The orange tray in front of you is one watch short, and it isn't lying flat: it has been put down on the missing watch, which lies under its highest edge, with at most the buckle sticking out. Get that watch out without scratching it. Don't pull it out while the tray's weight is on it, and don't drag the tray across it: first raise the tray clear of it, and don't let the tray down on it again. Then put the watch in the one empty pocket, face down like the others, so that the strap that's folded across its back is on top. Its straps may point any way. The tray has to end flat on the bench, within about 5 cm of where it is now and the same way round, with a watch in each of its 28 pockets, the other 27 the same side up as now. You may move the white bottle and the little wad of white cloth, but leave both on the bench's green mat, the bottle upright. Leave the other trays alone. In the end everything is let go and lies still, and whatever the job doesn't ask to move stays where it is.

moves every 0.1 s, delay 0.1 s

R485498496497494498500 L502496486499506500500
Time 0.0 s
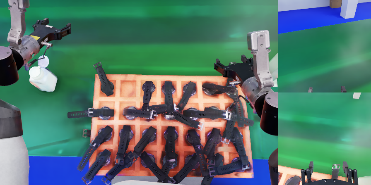C572 R564683330487561578599503514071e587671207 L429675361524555580596500471070e415663232

R471497491494488495500 L504492471499511501500
R475494494496490496500 L499494476499508502500
R475494495496490496491 L500495475499509502494
R471495492494487494491 L503492469499512501494
R480496495496490494494 L500493476499508502495
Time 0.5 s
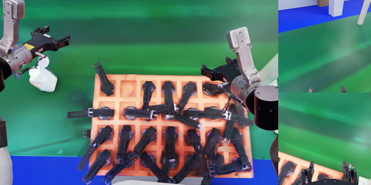C572 R551682326477569569595501531066e596667215 L431672349537556574589499455067e407659226

R481495496497490493495 L500495476498508502500
R470496492494487494495e527470544 L504493469498512501500
R479495496496490495500e520474536 L500494477499508502500
R481494498497490494495 L500497476499508502494
R472495493495487494500 L504496470499512501494
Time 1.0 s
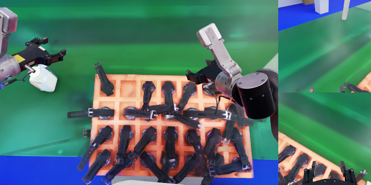C572 R538681322471577556588498548058e610655233 L432669336548559566581500441063e399653217

R478495497497490495500 L500497477499509502500
R480494498497491495494e502473536 L500500477499508502500
R472495493494488494495e498466543 L503501471499511502500
R480494498497491495500 L501501478499509502500
R478494498497490495495 L501503478500509502495
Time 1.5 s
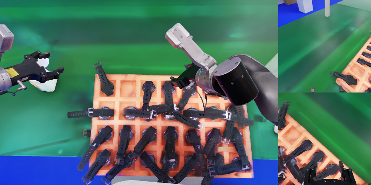C572 R525679319468585542576497565051e611642252 L433668323557561555569501427059e394646210

R470497491494487494495e487464539 L502505472500512502495
R478495497497490496500 L501506479499508502500e490482487
R479496498498490495495 L500508479500508502500e489479487
R472501492496486493500e479461533 L501512471500513503500
R467501491496483492494 L502517467499515503500
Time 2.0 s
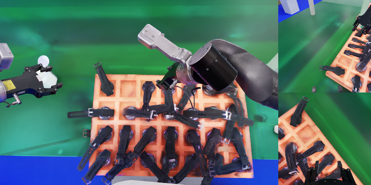C572 R512679315467591527562499579044e605629266 L434670311565562544554504416054e390639203

R471502495497484491500 L501519469500514504500
R472505493497484491494 L501520469500514504494e493479488
R474507493498484491500 L501520469500514503494e491475490
R476510493498484491494e458464518 L500522468500514504494
R477512493498484490500e455469514 L501522468500514503500
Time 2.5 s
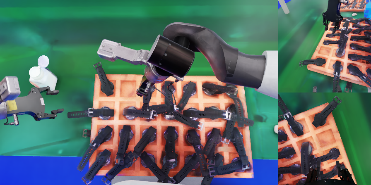C572 R496682310474596511536499593036e589610281 L435679295570566527529508405049e387631198

R487507498500490494500 L500513482500508502500e494483497
R488507497500492495500 L500512484500506501500e492478499
R487509496499490494500e468477503 L500513480500509503500
R484509494499490494500e464472502 L501514480499509502500
R494504501501494496500 L501507489500505501500
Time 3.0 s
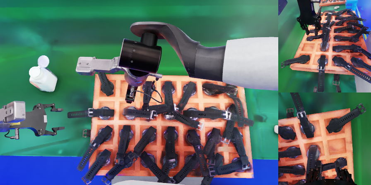C572 R488687306483599503516500599033e572599285 L435686285571568515512510401047e385625197

R495503501501495497494 L500507490500504501500e494482503
R494504499500495497494 L501506490500505501500e493479504
R492504497500495497500e478483497 L500508488499505502500
R494504499500496498500e480482496 L500506492500503501500
R497503502501496498500 L500504494500503501500e497489503
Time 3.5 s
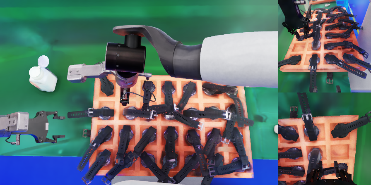C572 R484689305488599501507500600028e562593285 L435690280571570510504510401047e383620198

R497503501500497498500 L500504493500503501500e496486504
R496503499500497498500 L500505492500503501500
R495503499500496498500 L501505493500503500500
R497502499 L501502496
L500502498
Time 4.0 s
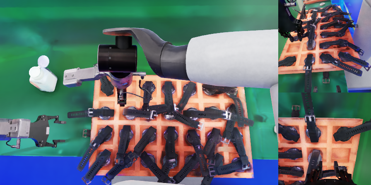C572 R482690305491600499501501600028e556590284 L436691277571570507499511401047e382616199

Le498494503
Le498494503
hold
hold
hold
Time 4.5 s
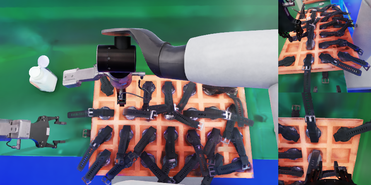C572 R482691305491600499501501600028e556590284 L436692277571570506499510401047e382614201

R498512502 L502514501497502496494
R497524504501501499500 L505529503495503492494
R499521501 L501526500495502495500
R499518499 L499525498494503497500
R498517501 L504525501495503494500
R499515499 L500528494494504498500
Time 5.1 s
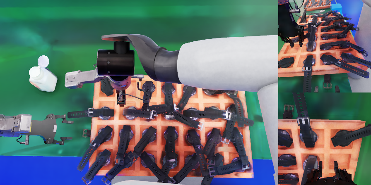C572 R481699307492600501502499600028e553595284 L438701280580560502498506400042e380603224

R499512499 L505524493495503499500
R500511499 L508516498497501498500
R500510498 L508512500498501498500
R500507498e502511501 L506510500
R499506499e502511501 L506508500
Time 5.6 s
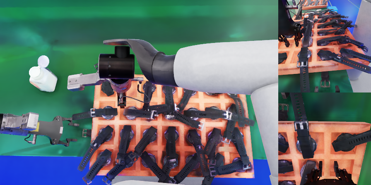C572 R481704307492600501501499600028e552599284 L440709279581558496494501400042e385601244

R499506497 L508506500
R500506498 L507505501
R500506498 L507505501
R500507499 L507505501
R500508498 L507504501
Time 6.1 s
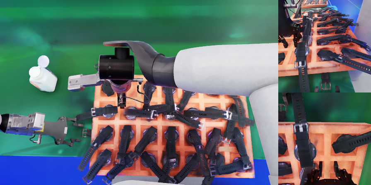C572 R481705307492600501502499600027e552602285 L443712279581558495494500400042e387603247

R500507498499500500473 L504502501
R501505497499500500473 L503501500
R501503500500500500484 L502500500
R502501506
R502501506
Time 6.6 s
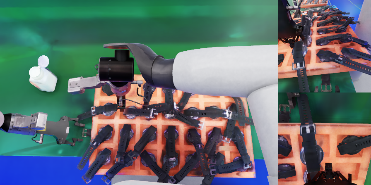C572 R480707305491600498502502600000e551603284 L444713279581558495494500400042e387603248

R502501506
R502501506
R502501506
R502501506
R502501506
R502501506
R502501506
R502501506
R502501506
R502501506
R502501506
R502501506
R502501506
R502501506
R502497506 L498494500
R502494505 L496487500
R502492505502501500514 L494484501
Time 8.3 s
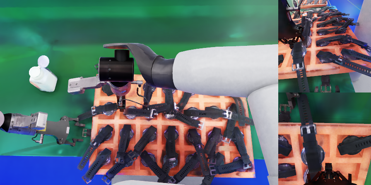C572 R480707305492600498501502600000e551602285 L444711279581558495494500400042e387603247

R501491506502501500506 L494484501
R501492500500500500507 L493483500
R500494499 L493484499
R501496499 L495489500
R501497499499501500511 L495491499
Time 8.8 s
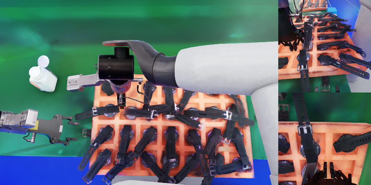C572 R481703306492600501501499600007e552600285 L441704279581558495494500400042e383599239

R501497500499501500511 L495492497
R500497500500500500508 L495493498
R500498501 L496493498
R501498500 L496494498
R501498500 L496494498e499499493
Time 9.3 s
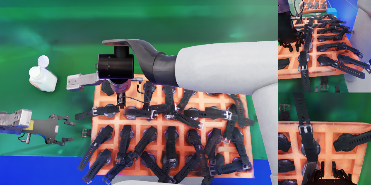C572 R481703306492600501501499600018e553600285 L440700278581558495494500400042e382599234

R501497500499501500510 L497497499
R501495500499501500510
R501496501500500500507
hold
hold
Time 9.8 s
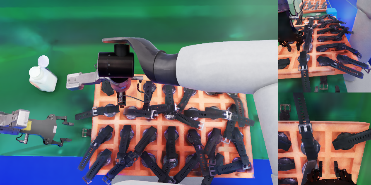C572 R481701307492600500502500600027e553599285 L439699278581558495494500400042e381598233

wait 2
L499501512500494496500
L499503523500487493500
L498508524500486494500
L499508522500487494500
L503509517499491495500
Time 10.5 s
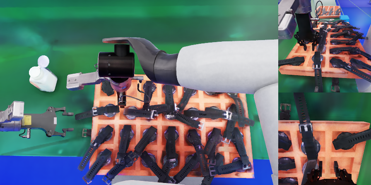C572 R481701307492600500502500600028e553599285 L439699287586550510511501401042e383600238

L507510511499494497500
L512511506
L515511503
L517511502
L517511501
